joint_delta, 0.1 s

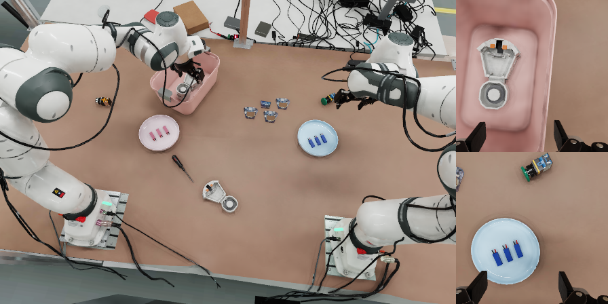R joints 4 -9 4 -138 0 130 3, 466 -459 219, 0 0 -100, 7 -100 0, 85. L joints -22 16 -8 -115 6 140 -17, 555 200 194, 17 -5 -98, -31 -95 0, 82. Camera -184 -28 1122, 41 3 -91, 10 -99 2

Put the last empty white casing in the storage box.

R500500500500500500500501 L415484498475543493271501
